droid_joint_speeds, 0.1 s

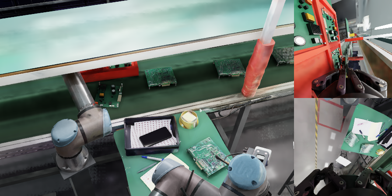R joints -71 -53 -112 -77 83 17, 368 -366 416, 48 3 -88, -1 100 2, 88. L joints -4 -163 -37 49 -37 71, 390 874 161, 75 -59 -29, 18 -23 96, 4. Camera -145 -543 1292, 37 56 -74, 84 -55 0

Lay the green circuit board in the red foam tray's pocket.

[0.00, 0.00, 0.00, 0.00, 0.00, 0.00, 0.00, 0.12, 0.01, -0.02, 0.06, 0.06, -0.07, 1.00]
